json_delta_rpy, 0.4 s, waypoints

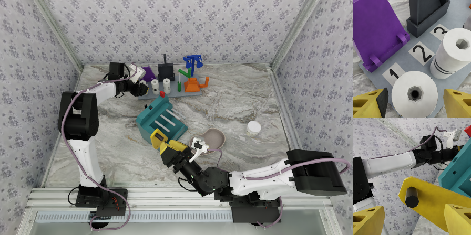R 133 28 255, 75 65 10, 46 -40 -80, 57. L 532 181 82, 57 -48 -67, -64 -77 1, 53. Camera -112 -3 855, 50 1 -86, 0 -100 -1

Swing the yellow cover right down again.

{"right": {"position": {"x": 17.4, "y": 21.1, "z": 1.1}, "rotation": {"roll": -0.1, "pitch": 0.1, "yaw": 1.9}, "grip": 0.60}, "left": {"position": {"x": -29.9, "y": 25.1, "z": 75.7}, "rotation": {"roll": -0.6, "pitch": -2.6, "yaw": -0.2}, "grip": 0.58}}
